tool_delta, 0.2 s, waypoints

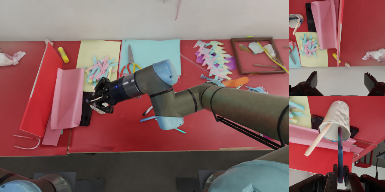R -188 594 243, -84 53 -7, 18 15 -97, 14. L -407 347 295, -1 89 45, -100 -1 0, 87. Camera 754, 1 91 41, 100 -1 0

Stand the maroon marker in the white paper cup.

R518503512500500500487
